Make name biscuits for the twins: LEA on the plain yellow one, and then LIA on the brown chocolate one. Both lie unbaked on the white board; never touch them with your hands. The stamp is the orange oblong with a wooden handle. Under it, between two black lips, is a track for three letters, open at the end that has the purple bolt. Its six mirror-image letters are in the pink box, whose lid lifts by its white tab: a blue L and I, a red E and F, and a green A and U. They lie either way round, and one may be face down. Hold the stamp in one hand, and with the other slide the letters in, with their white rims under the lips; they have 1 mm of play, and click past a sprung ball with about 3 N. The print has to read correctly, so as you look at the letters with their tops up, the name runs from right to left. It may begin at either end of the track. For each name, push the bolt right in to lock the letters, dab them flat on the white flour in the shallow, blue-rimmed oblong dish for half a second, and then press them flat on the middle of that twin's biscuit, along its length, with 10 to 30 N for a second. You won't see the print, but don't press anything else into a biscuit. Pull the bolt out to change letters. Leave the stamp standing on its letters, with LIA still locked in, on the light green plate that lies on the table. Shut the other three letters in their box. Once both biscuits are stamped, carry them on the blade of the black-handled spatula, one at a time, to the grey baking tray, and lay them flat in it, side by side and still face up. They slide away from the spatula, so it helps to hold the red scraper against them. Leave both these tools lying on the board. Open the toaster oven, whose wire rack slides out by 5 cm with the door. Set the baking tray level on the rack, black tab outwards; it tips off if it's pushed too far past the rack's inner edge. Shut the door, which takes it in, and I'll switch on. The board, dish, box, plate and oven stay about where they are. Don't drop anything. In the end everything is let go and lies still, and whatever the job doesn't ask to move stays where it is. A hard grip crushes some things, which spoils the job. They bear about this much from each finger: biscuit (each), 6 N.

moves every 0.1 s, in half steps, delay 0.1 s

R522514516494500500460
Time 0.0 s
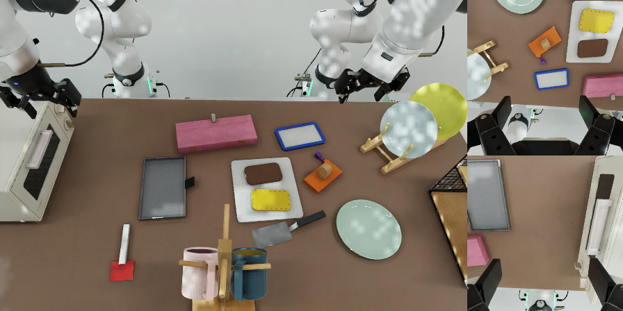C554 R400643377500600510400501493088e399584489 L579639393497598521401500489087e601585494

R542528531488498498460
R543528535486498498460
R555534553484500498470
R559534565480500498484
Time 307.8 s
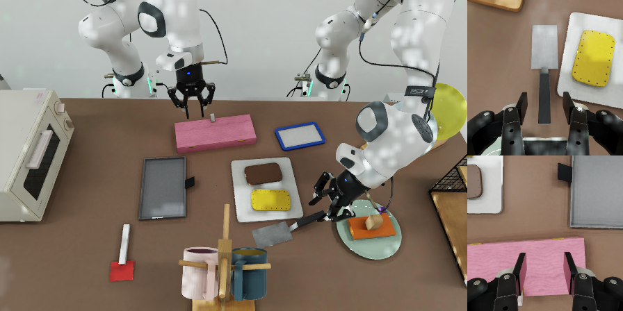C554 R473683417508596475401505488042e391582514 L562705350452587485470500595050e621602465

R485506426530502512500
R483512420524502512500
R477518418522502512500
R483520438518500512500
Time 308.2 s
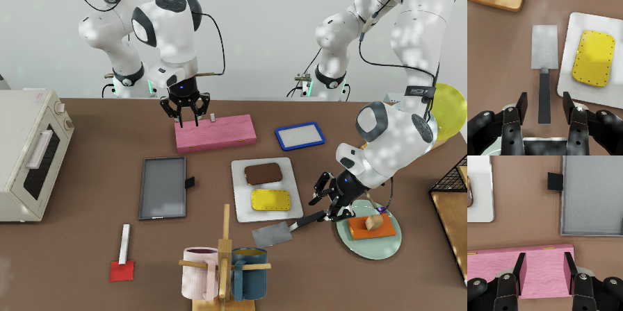C554 R470682407506599485401505489042e396581507 L562705350452587485470500595050e621602465

R477524436512500512500
R471526432506500510500
R461530423502502510500
R469526439502502508500
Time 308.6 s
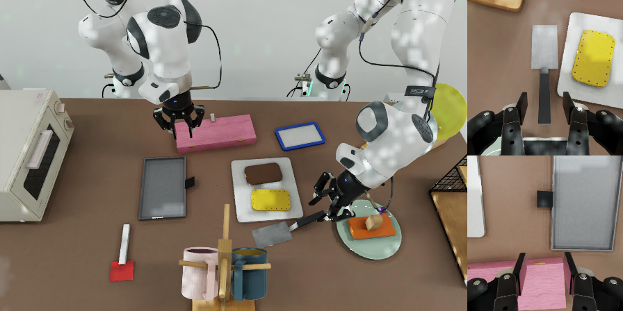C554 R465683395504599488401503490042e401582500 L562705350452587485470500595050e621602465

R469530435498502506500
R469534429494500506500
R463538421490500506500
R469536437494500506500
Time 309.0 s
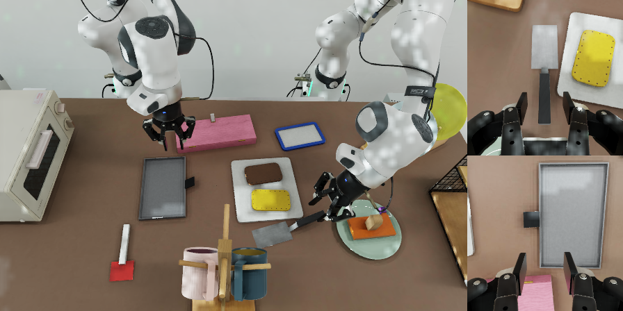C554 R460685386505598483401504491042e403583497 L562705350452587485470500595050e621602465

R467538433492500508500
R465536427490500508500
R459538417488500508500
R467536435492498508500
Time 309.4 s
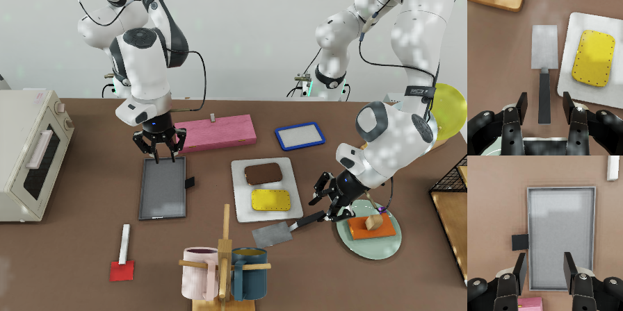C554 R455687376506597476400504491042e405584493 L562705350452587485470500595050e621602465

R463538431492498508500
R465538427492498508500
R459540417490500508500
R469538433494500508500
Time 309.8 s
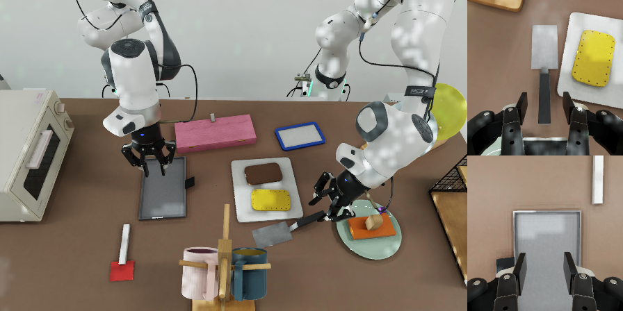C554 R449689367506595470400503491042e407585490 L562705350452587485470500595050e621602465

R471542432492500506500
R471542428492500504500
R465544417490500504500
R473540436494500506500
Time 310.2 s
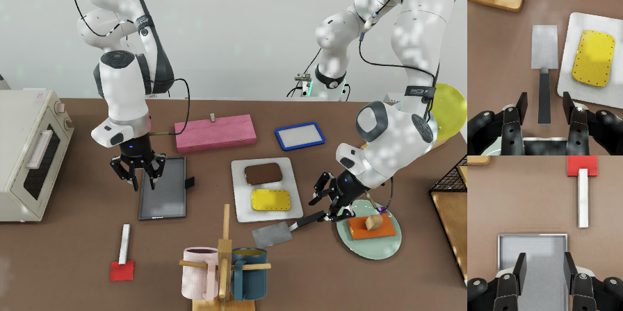C554 R443691356506593463400503491042e409587485 L562705350452587485470500595050e621602465

R471542432494500506500
R473544428492498504500
R469546415490498504500
R475544434494498504500
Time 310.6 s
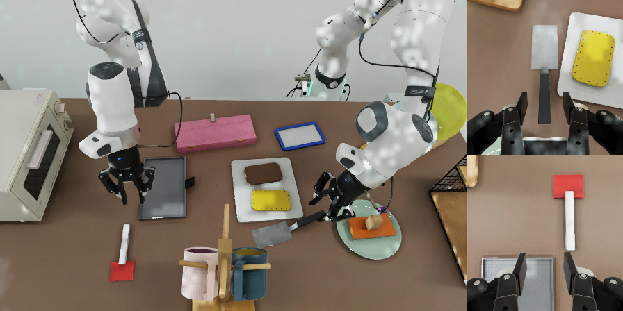C554 R437693348506590457400502491042e411589480 L562705350452587485470500595050e621602465

R477550430494500504500
R481550430494498504500
R483552428492498502500
R485552434494498502500
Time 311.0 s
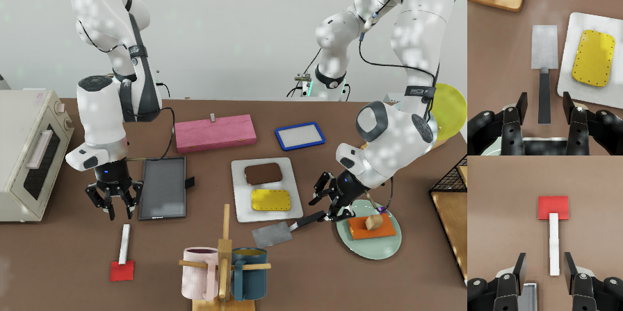C554 R430695337505587450400501492042e413593473 L562705350452587485470500595050e621602465

R495560450
R505564466
R514566476
R516562484
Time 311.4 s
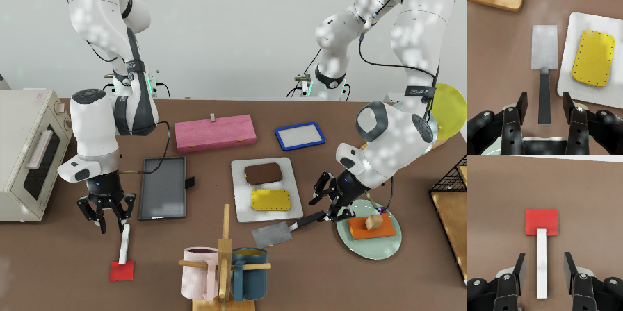C554 R427700331505585448400501492042e414596468 L562705350452587485470500595050e621602465

R516558486504498502500
R516554488
R516552488
R516550488504498500500
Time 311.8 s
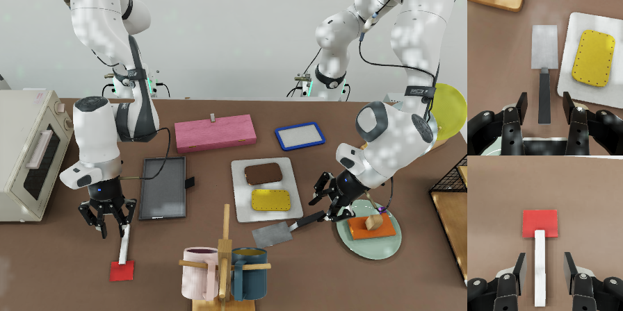C554 R426704330504585447400500492042e415598465 L562705350452587485470500595050e621602465

R516550488
R516546490
R516542492
R518536494
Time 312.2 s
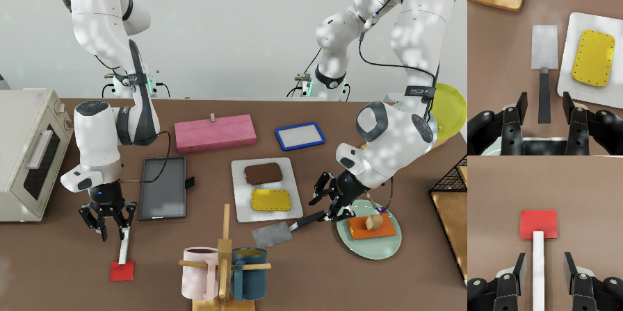C554 R426706329504584447400500493042e415599464 L562705350452587485470500595050e621602465

R520534496504496500500
R520532496504496500500
R520534498506496500500
R516530496
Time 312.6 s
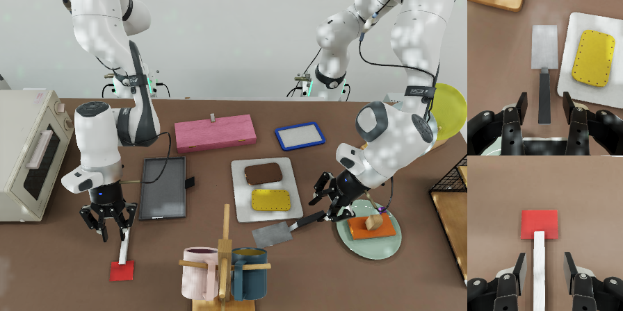C554 R427707329505585447400500492042e415600463 L562705350452587485470500595050e621602465

R510522496
R504512496
hold
R500496502
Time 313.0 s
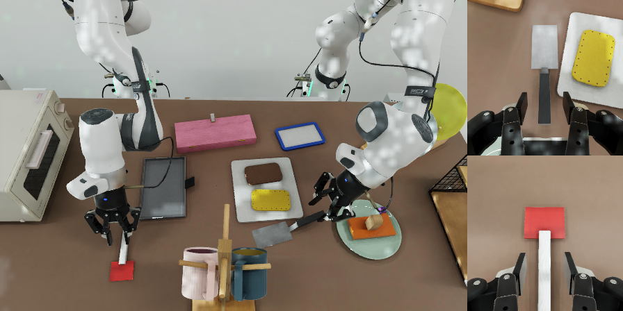C554 R429711328505585448400500491042e416602461 L562705350452587485470500595050e621602465

R500494506
R500494506
R500496508
R500496508
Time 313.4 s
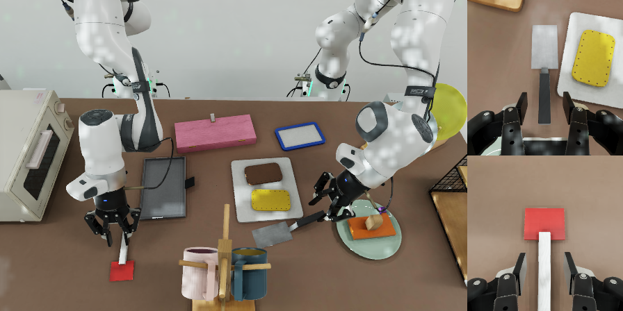C554 R429710328505586448400500491042e416602461 L562705350452587485470500595050e621602465

R500496506
R500496506
R500496506
R500498506
R498498506
R498500506
R498502506
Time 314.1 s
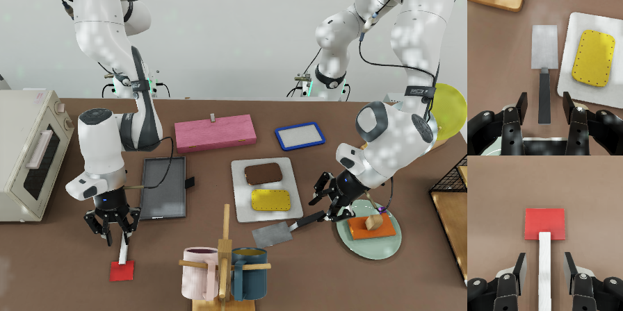C554 R429710328505586449400500491042e416601461 L562705350452587485470500595050e621602465

R498502506
R498502506
hold
hold
hold
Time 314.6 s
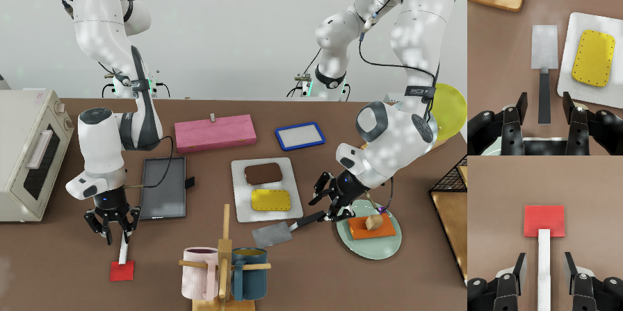C554 R428710329505586449400500491042e416601461 L562705350452587485470500595050e621602465

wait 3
R502520488 L500518500
R502534482 L498534500
R502546476 L498544498
R502550472 L496546496
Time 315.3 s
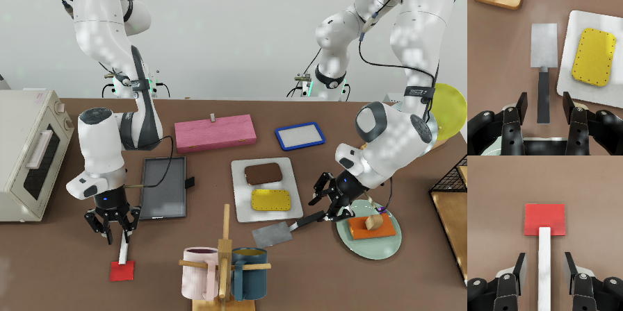C554 R429712329505586450400500490042e416602461 L562708351453587485470500595050e621602465

R500548470 L490544492
R502540470 L486538488
R503532468 L484534486
R504528470 L484530486
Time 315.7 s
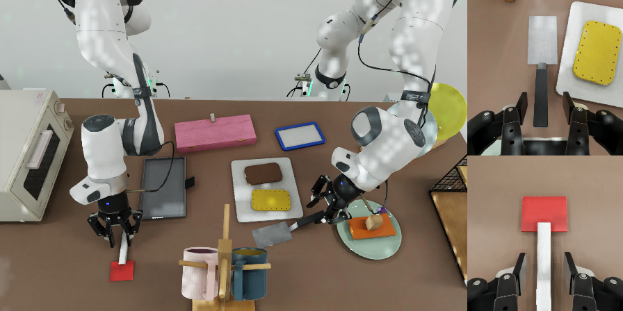C554 R428717329505586450400500491042e416604459 L561712351453587485470501595050e621603464

R504526470 L486528486
R502526470 L486528484
R502526470 L488526484
R502522470 L490520484
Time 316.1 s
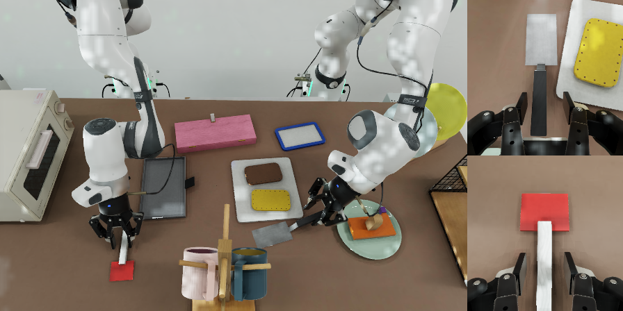C554 R428719329505586450400500491042e417605457 L560715351454587485470501595050e621604462

R502516470 L492516484
R502512472 L494512484
R504510472 L496508484
R504510472 L494508484
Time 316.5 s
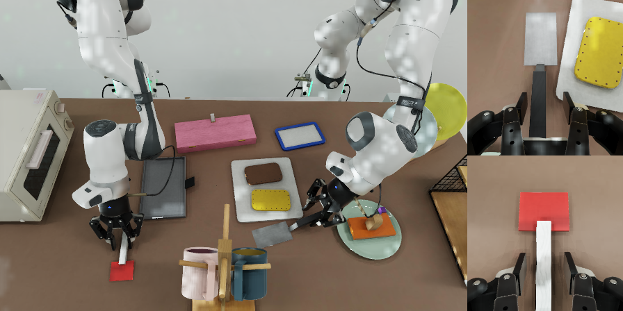C554 R428720329505586450400500491042e417606456 L559716351453587485470501595050e621605461

R504510472 L494508484
R502512476 L494508484
R500510482 L496506486
R500508490 L496504490
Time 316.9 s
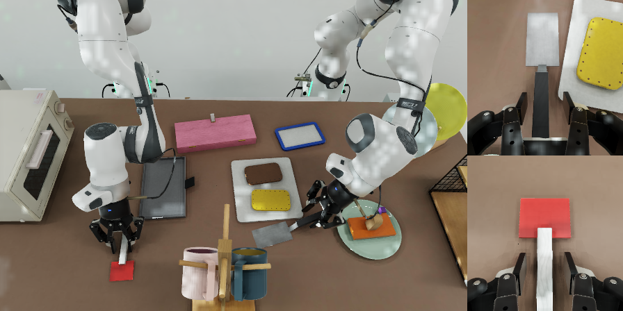C554 R429721326505586449400500491042e417607455 L559717350453587485470500595050e621606460

R500502496 L498500496
hold
R502494504 L500496502
R500494506 L502496504
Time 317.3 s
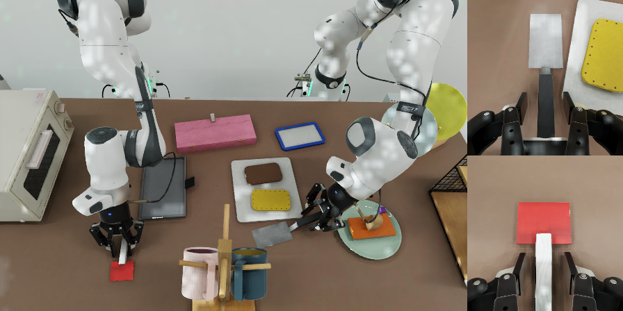C554 R429722325505586448400500491042e417609454 L558717348452586485470500595050e622608459

R500496506 L502496504
R500496506 L502496506
R500496506 L502496506
R500496506 L502496506
R500496506 L502496506
R500496506 L502496506
R500498508 L502496506
R500500508 L502496506
R500500508 L502496506
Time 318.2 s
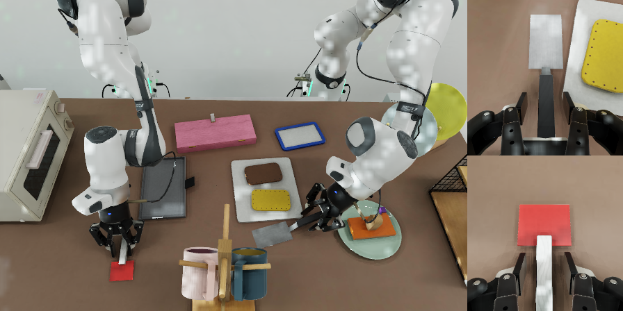C554 R429721324505585448400500491042e417609454 L558717348452586485470500595050e622608459

R500502508 L504498506
R500502508 L504500506
R500500506 L502502506
L502502506
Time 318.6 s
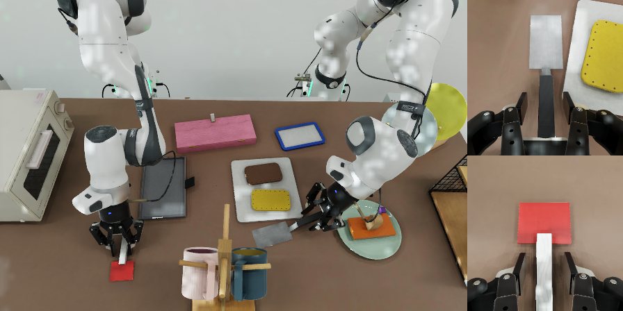C554 R429722325505586448400500491042e417608454 L558717349452586485470501595050e622607459

R500500502500500500460 L502502504500500500460
R500500500500500500460 L504500502500500500460
R500500500500500500461 L504500500500498500460
R500500498500500500475 L504500498500498500467
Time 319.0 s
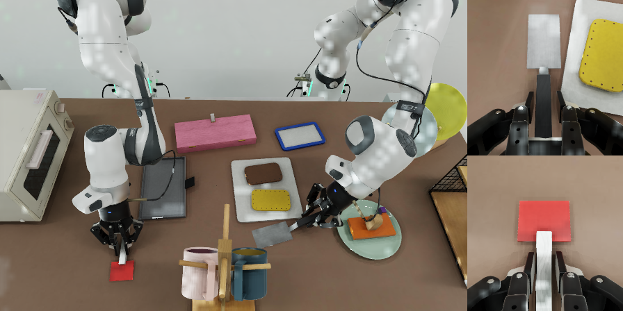C554 R429721326505586449400500491020e417608454 L558717349452587485470500596026e621607460

R500500498500500500484 L502500498500498500481
R500500498500500500484 L502500498500498500481
R500500498500500500484 L502500498500498500481
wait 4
R500470498 L498490500
R502440500 L498482500
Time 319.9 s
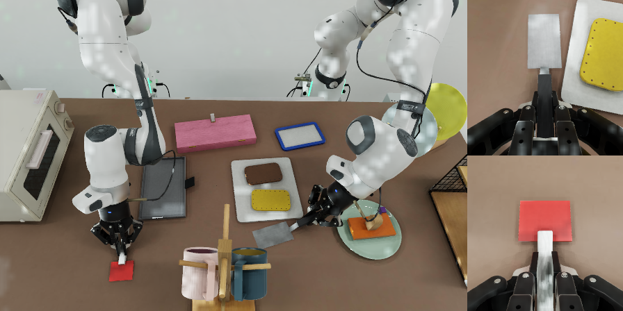C554 R429721326505586449400500491016e417607455 L559717349453587485470500595019e622607460

R502440500 L498480500
R518430508504510492490 L498468500
R534432519508520484490 L496458502
R552450529514530476490 L500446508502504502490
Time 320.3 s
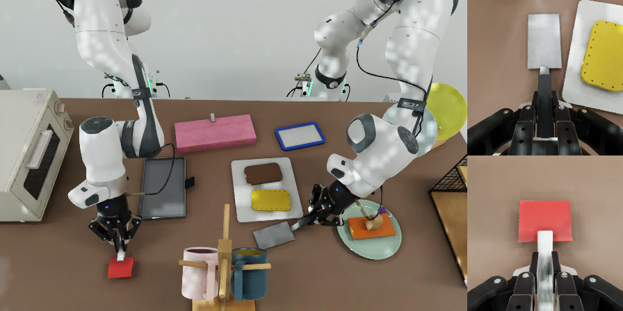C554 R431712326507586450400504493016e416604459 L559714348454587483469502595019e621605461

R563464533516536470490 L502436512504504502490
R567478533517540468490 L516438522504508502490
R566486531519542466490 L528444526504510502490
R566490531519542466490 L539460535502514502490
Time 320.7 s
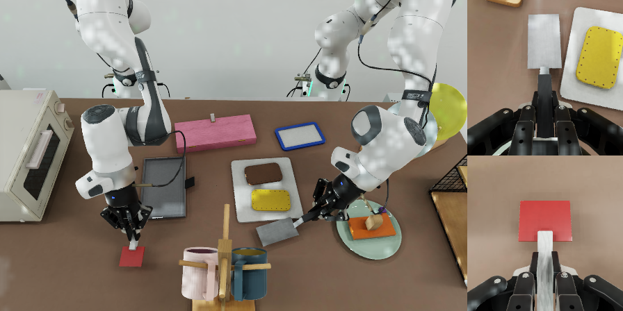C554 R440707332513589456402518508016e417600463 L561708349454588484469501595019e621602464

R566488529521542466490 L545474539502516502490
R570484527521542466490 L547484543502518502490
R570482527523540466490 L545488543502518502490
R572482525523540468490 L543486543500518502490
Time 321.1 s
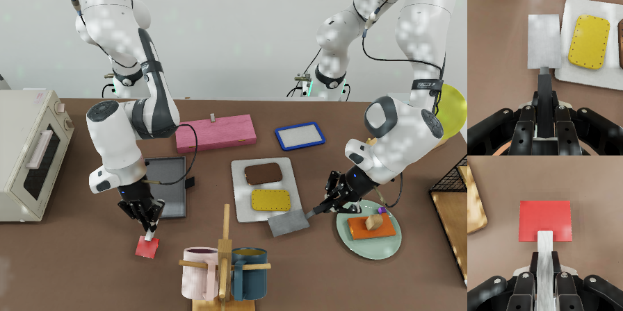C554 R452706338522591463411534531016e418599465 L571705354455588488475501597019e622599470

R572482525525540468490 L541484541500518502490
R572484525527540468490 L541482543500520500490
R572484525527540468490 L543480543500520500490
R570484523529538468490 L541478541500520500490
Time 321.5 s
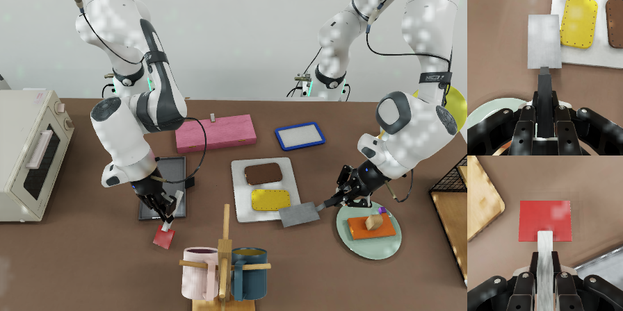C554 R461704344530591470423541548016e418598467 L578704359455589491480500598019e623597473

R570484523529538468490 L541478541500518502490
R570484523531538468490 L541478541500518502490
R570484523530538470490 L541480541500518502490
R570484523532536471490 L539486539498520502490
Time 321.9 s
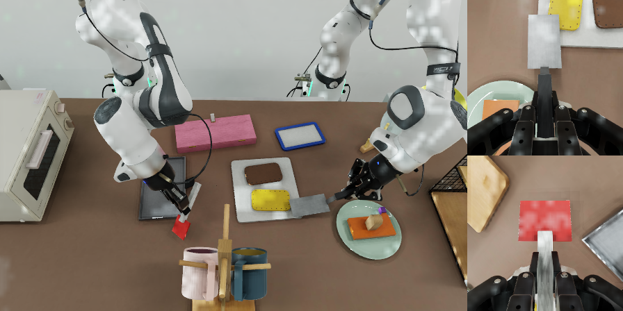C554 R472702349541589478439544566016e419597468 L587703364457590494486500599019e623594477

R570484523532536471490 L533490537498518502490
R570486523534536473490 L518502528498516502490
R568486523536534473490 L504512522500514504490
R568486523538534473490 L488518514500512504490
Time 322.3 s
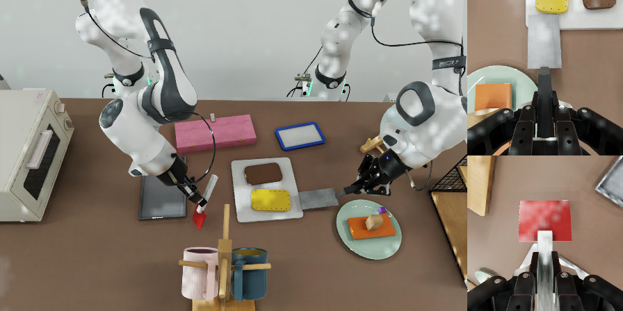C554 R484700355552584485457540581016e419597468 L594704369458591496491500600019e623593480

R568486521538532473490 L482522506498510506490
R568488519540532473490 L480526498498508506490
R568492517540530473490 L480528492496508506490
R568494517542528475490 L480522486496508506490
